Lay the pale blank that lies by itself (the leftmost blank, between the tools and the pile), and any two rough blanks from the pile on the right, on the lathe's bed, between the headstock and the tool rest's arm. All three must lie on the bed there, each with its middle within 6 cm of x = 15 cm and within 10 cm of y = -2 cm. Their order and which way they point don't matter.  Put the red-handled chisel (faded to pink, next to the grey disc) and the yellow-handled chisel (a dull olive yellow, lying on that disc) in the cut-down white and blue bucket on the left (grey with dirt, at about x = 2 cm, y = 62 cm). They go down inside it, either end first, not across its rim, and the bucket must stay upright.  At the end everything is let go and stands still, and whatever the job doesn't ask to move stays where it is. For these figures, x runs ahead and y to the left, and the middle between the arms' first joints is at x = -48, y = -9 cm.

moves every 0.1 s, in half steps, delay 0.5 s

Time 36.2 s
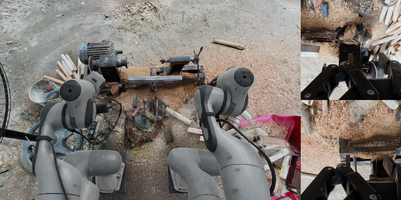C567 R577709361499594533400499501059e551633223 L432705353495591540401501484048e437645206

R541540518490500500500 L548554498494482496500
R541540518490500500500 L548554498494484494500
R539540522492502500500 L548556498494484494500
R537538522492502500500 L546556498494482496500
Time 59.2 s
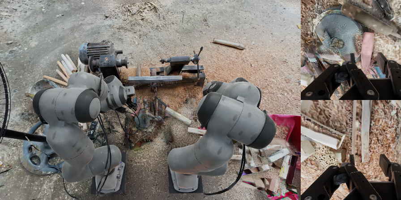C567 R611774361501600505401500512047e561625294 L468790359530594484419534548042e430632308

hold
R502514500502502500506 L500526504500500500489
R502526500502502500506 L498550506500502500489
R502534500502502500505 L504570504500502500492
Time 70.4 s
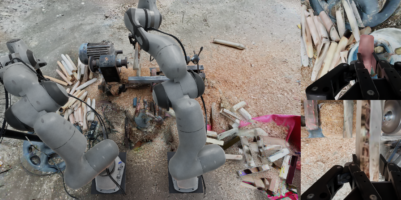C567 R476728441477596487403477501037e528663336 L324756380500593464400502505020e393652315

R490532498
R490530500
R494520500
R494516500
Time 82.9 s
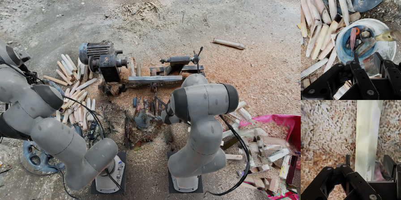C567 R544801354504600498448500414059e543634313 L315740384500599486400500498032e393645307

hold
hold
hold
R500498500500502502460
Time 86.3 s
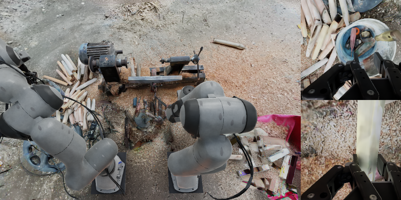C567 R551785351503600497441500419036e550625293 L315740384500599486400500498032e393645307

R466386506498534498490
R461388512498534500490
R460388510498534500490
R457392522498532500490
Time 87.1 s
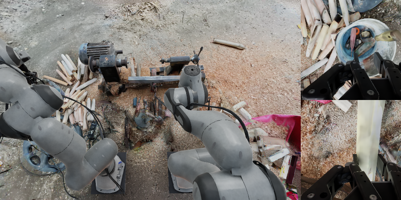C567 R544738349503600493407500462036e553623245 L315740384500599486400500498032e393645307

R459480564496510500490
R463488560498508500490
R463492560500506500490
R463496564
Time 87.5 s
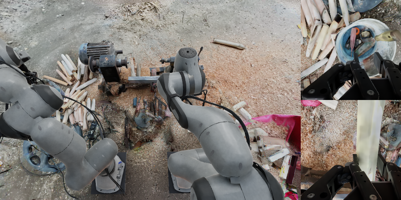C567 R533719357501600493402500482036e552623246 L315740384500599486400500498032e393645307

R463504566498504500490
R463504568
R465500566500504500490
R465498564
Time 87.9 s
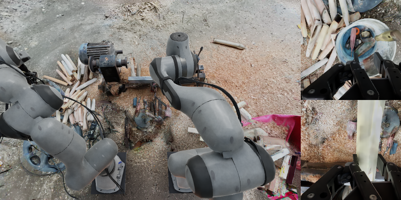C567 R525715369500600491401499489036e549620261 L315740384500599486400500498032e393645307

R465502564498504498490
R465504564
R465502566498504500490
R465498564
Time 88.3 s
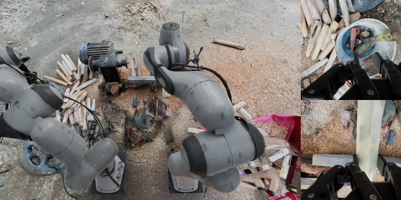C567 R517715382499600491400498491036e546620275 L315740384500599486400500498032e393645307

R465498564498504500490
R465502564
R465506566498504498490
R467504566
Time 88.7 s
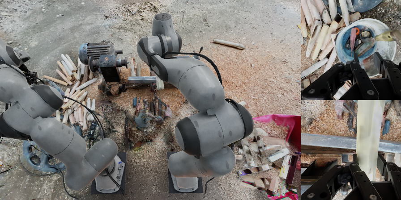C567 R509716395498600491400498493036e544623288 L315740384500599486400500498032e393645307

R465504564500504500490
R469516562
R471530558498504498490
R476532545
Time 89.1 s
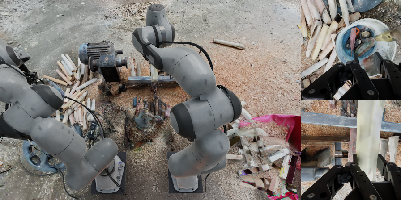C567 R502716408497599490400497495036e541628301 L315740384500599486400500498032e393645307

R482544535
R489554525500502500490
R493558522
R495564516
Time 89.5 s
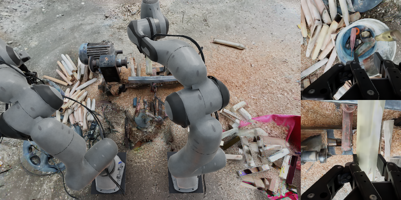C567 R495718420496599491400496497036e537635313 L315740384500599486400500498032e393645307

R500564506
R502572502
R502578504
R502574504
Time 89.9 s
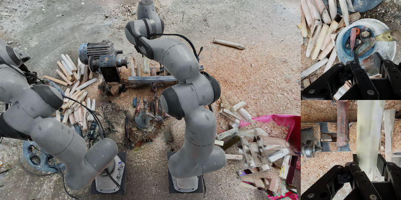C567 R491728426496599490400496497036e534642321 L315740384500599486400500498032e393645307

R502566504
R502542502
R502534504
R504532502
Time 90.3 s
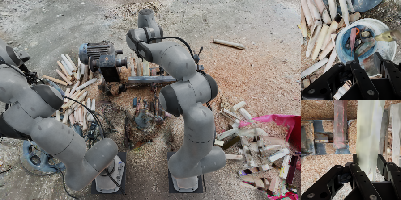C567 R490742427496599489400496498036e534646325 L315740384500599486400500498032e393645307

R504538502
R502534504
R500522504
R502518502
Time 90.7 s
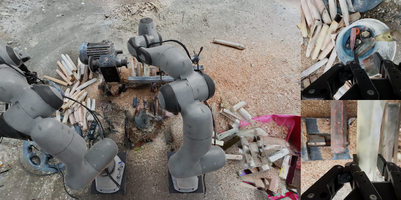C567 R490753427496599490400496498036e533649327 L315740384500599486400500498032e393645307

R502518502
R504518502
R502518502
R502518502
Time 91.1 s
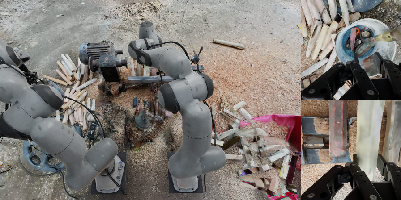C567 R490759427496599490400496498036e533651329 L315740384500599486400500498032e393645307

R502512504
R502504504
hold
hold
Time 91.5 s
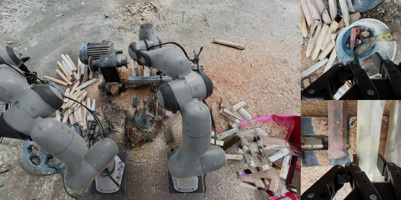C567 R490762427496599490400496498036e532652330 L315740384500599486400500498032e393645307

R504504500
R504504500
hold
hold
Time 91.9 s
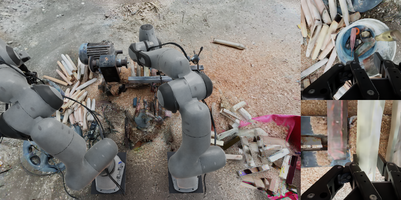C567 R490764428496599490400496498036e532652330 L315740384500599486400500498032e393645307

hold
hold
R500490500500502500514
R500482500500502500510
R500456498502500500510
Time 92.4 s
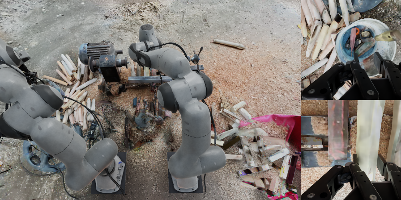C567 R491764428497599490400496498036e532652330 L315740384500599486400500498032e393645307

R500440496504500498505
R500408496506500498500
R502390496506500498500
R504378496506500498500
R504382496506500496500
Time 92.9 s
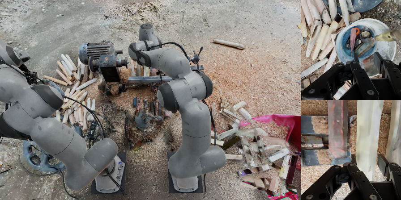C567 R490761428497599490400496499044e532651329 L315740384500599486400500498032e393645307

R500388498506500496500
R500386498506500498500
R504432498
R504482496
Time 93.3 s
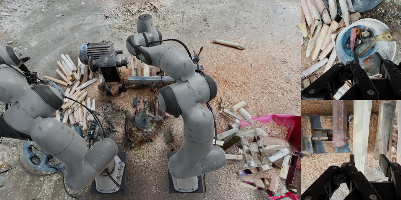C567 R490741428498600495400498498046e533644323 L315740384500599486400500498032e393645307

R500518500
R498508502
R500494500
hold
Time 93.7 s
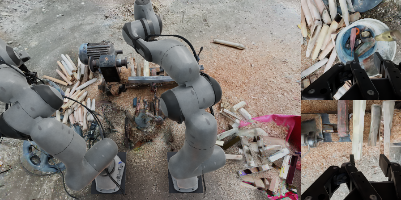C567 R490718428500600500400500498046e534639317 L315740384500599486400500498032e393645307

hold
hold
hold
hold
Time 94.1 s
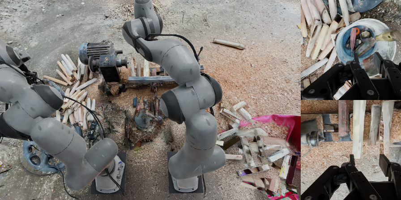C567 R490717428500600500400500499046e534638317 L315740384500599486400500498032e393645307

hold
hold
hold
hold
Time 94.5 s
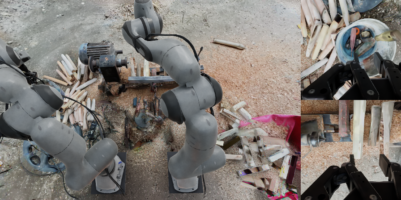C567 R490717428500600499400500498046e534638316 L315740384500599486400500498032e393645307

hold
hold
hold
hold
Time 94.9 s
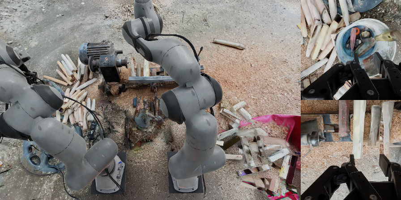C567 R490717428500600500400500498046e534638316 L315740384500599486400500498032e393645307

hold
hold
hold
hold
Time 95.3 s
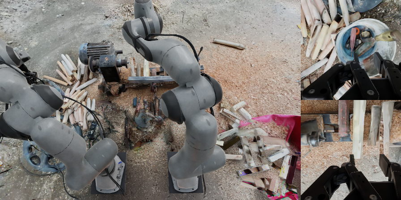C567 R490717428500600500400500498046e534638316 L315740384500599486400500498032e393645307

done
